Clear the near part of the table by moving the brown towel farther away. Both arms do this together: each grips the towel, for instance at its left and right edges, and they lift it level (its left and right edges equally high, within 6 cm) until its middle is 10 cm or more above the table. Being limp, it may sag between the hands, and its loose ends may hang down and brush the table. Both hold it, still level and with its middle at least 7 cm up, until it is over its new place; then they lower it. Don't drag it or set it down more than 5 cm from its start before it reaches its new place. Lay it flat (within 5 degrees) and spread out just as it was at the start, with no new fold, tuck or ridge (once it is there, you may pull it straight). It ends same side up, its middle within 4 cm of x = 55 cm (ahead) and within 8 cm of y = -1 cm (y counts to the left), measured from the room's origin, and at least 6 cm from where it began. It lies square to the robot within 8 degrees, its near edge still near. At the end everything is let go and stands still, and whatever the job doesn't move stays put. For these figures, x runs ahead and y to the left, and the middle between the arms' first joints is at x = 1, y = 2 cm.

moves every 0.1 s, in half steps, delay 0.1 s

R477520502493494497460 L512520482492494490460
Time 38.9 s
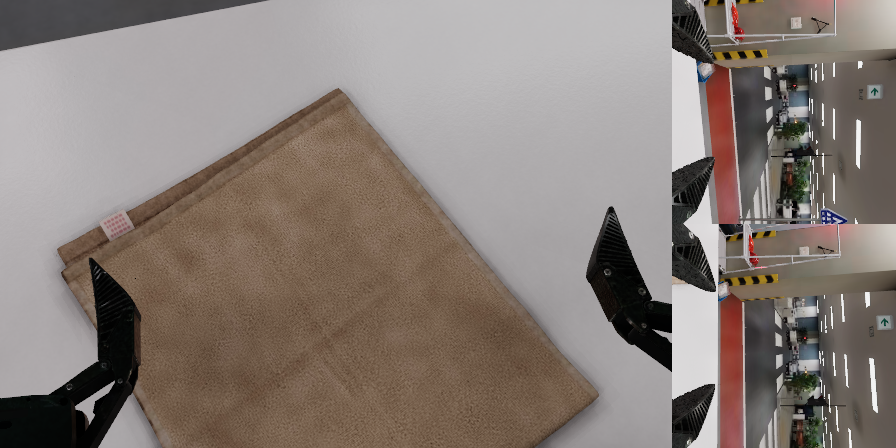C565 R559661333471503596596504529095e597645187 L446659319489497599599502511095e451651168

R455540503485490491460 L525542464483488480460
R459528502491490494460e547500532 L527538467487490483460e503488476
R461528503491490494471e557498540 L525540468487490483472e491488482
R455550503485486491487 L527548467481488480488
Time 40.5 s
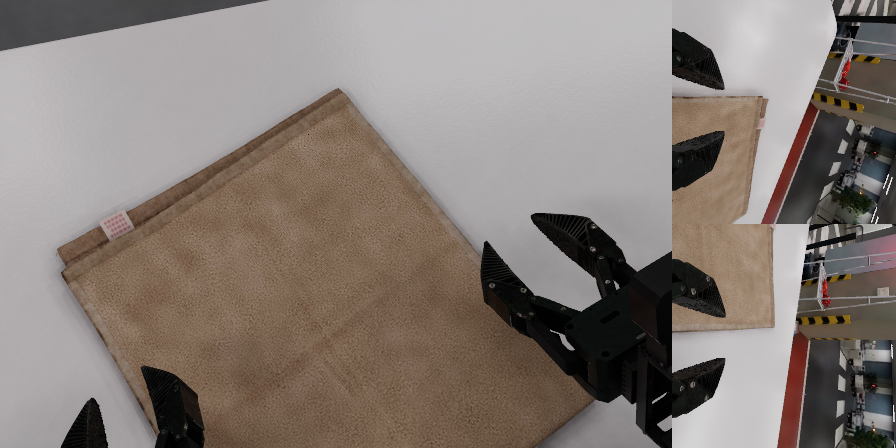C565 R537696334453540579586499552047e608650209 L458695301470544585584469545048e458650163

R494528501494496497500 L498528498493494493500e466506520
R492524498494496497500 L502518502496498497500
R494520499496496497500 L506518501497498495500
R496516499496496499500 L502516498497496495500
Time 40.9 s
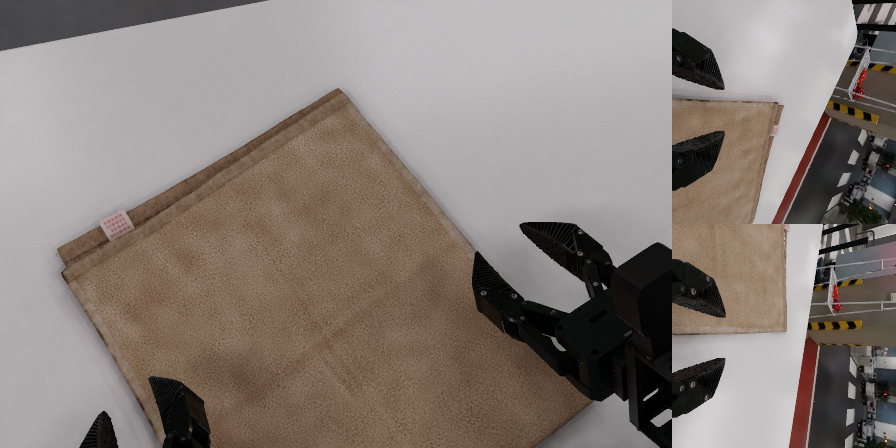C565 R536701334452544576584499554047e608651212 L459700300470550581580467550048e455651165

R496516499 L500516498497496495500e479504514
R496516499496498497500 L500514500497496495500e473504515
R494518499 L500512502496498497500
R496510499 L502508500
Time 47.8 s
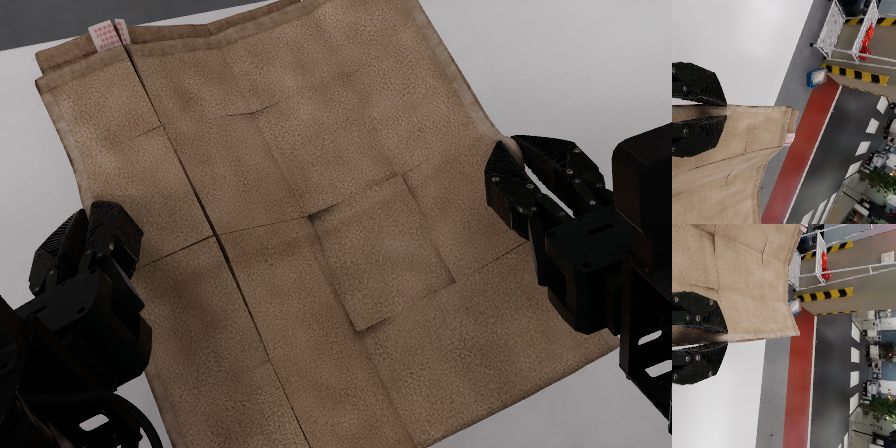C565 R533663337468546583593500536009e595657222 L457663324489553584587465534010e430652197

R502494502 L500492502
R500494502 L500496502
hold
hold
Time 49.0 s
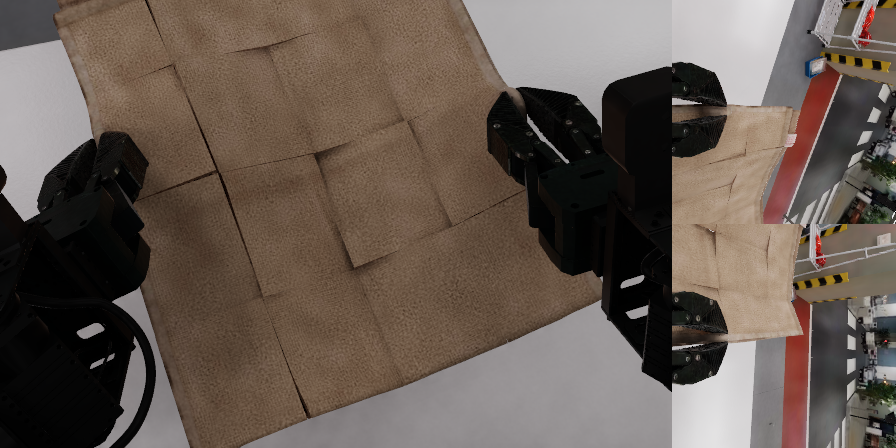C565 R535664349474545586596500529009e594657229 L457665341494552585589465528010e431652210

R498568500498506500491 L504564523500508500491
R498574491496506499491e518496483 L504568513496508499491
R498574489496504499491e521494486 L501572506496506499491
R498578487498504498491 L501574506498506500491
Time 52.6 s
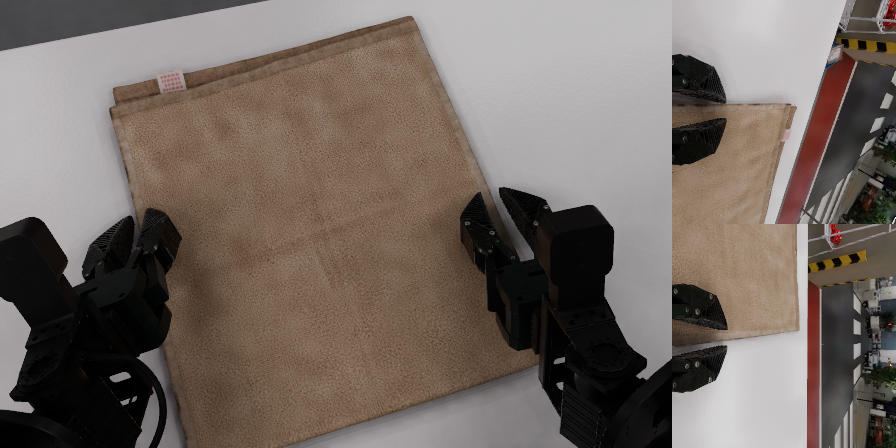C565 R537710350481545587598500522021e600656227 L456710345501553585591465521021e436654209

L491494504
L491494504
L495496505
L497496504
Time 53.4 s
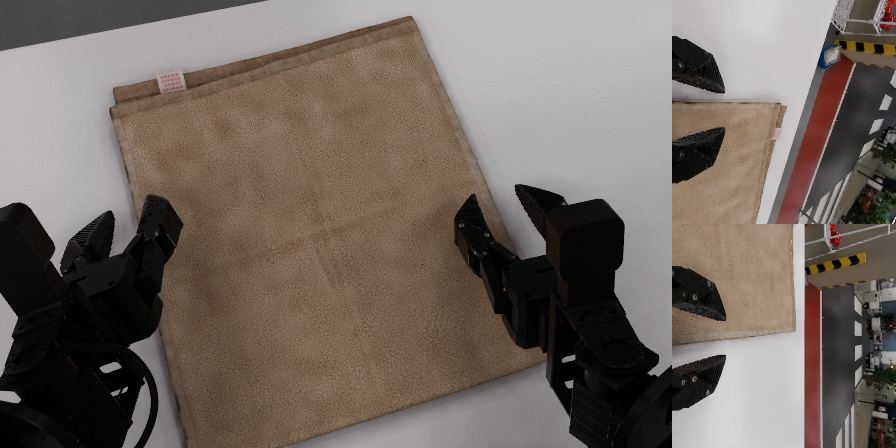C565 R538705349480546587597500522042e603654225 L454703345500553585591465522043e433653208

R538398471 L478406455
R546404464 L473408448
R531444478 L485450464
R509476494 L494484487
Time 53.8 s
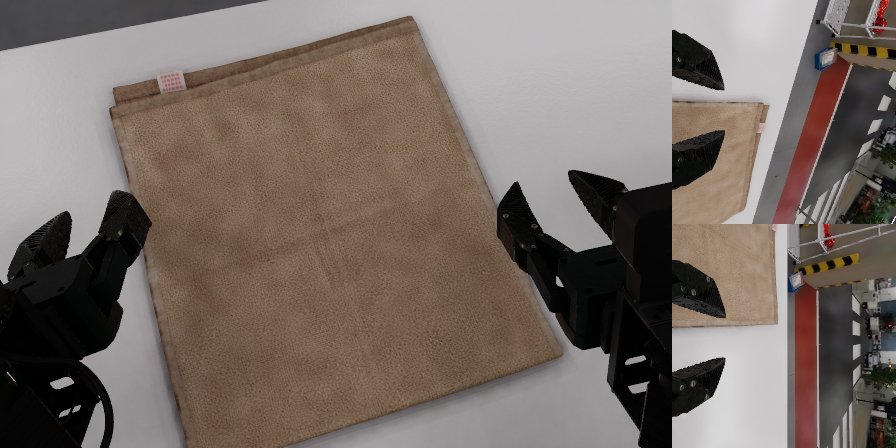C565 R546687343480545587597500522046e611650221 L450686337500553585591465522047e426650201

L503504494
L503504496
L501504496
L501504496
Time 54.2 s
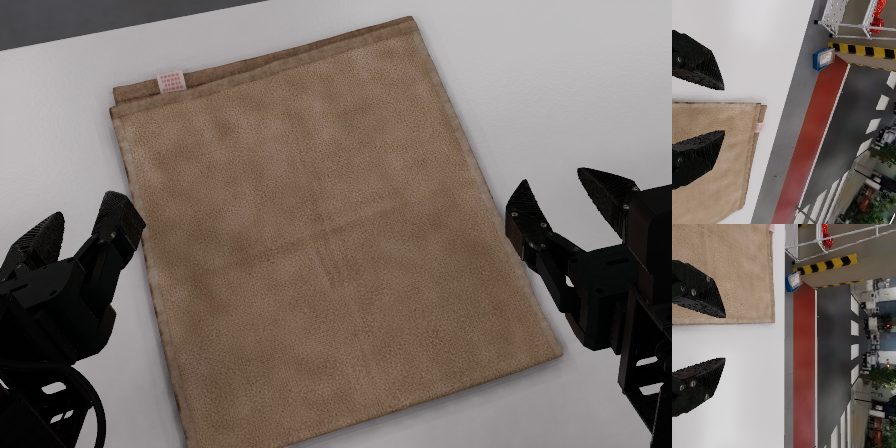C565 R546686342480545587597500522046e613649220 L450685336500552585591465522047e425649200

hold
hold
hold
hold
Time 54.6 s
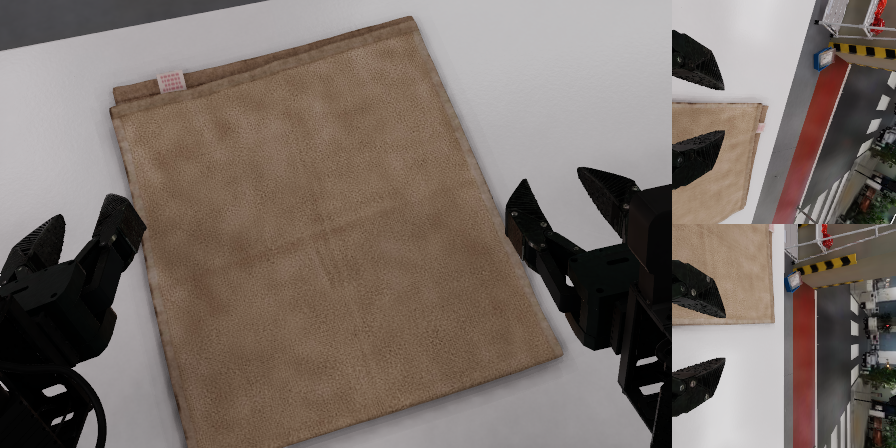C565 R546685342480545587597500522046e613649220 L450685336500553585591465522047e425649199

hold
hold
hold
hold
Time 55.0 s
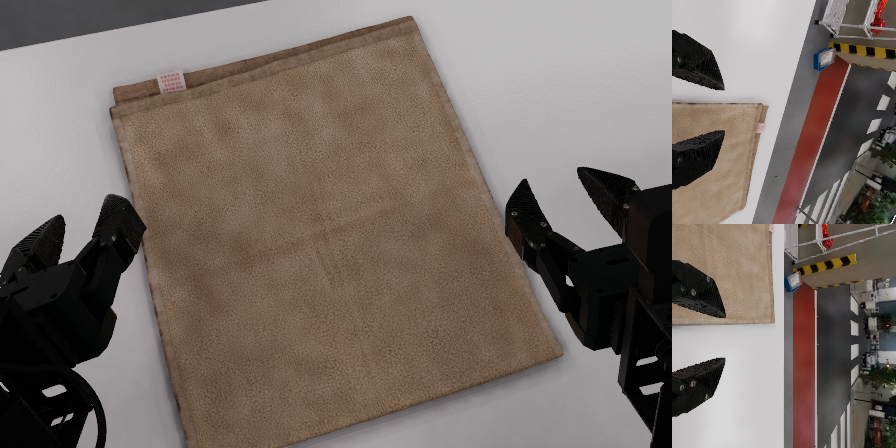C565 R546685342480545587597500522046e613649220 L450685336500553585591465522047e425649199

hold
hold
hold
hold
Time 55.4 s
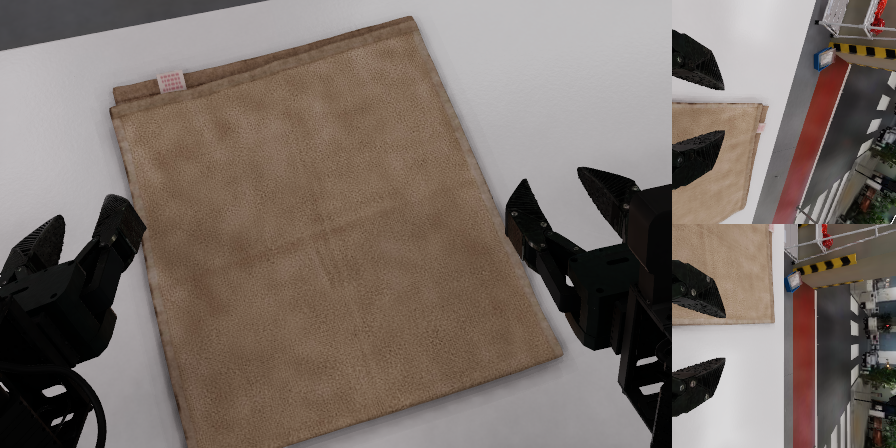C565 R546685342480545587597500522046e613649220 L450685336500553585591465522047e425649199

done
